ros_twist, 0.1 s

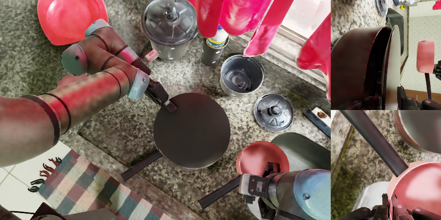R 443 -108 346, 6 2 -100, 92 38 6, 6. L 517 211 274, -17 -93 -32, -5 -31 95, 24. Camera 296 83 1108, 24 16 -96, 55 -84 0

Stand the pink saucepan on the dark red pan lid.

right_twist: {linear: {x: 0.000, y: 0.000, z: 0.000}, angular: {x: 0.00, y: 0.00, z: 0.00}}
right_gripper: {position: 0.000}
left_twist: {linear: {x: 0.005, y: 0.015, z: 0.003}, angular: {x: 1.18, y: -0.22, z: 0.03}}
left_gripper: {position: 0.024}
